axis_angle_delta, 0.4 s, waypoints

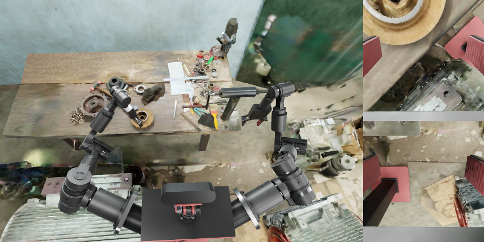R 450 -431 153, 3 1 -100, -2 -100 -1, 86. L 521 282 103, 3 -12 -99, -71 -71 6, 86. Camera -136 30 1343, 47 -3 -88, -4 -100 1

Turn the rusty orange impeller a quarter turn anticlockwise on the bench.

right rotation: -0.14 0.13 0.98 0.1
left position: 4.0 -4.0 -1.0; rotation: 0.09 -0.37 -0.92 10.9
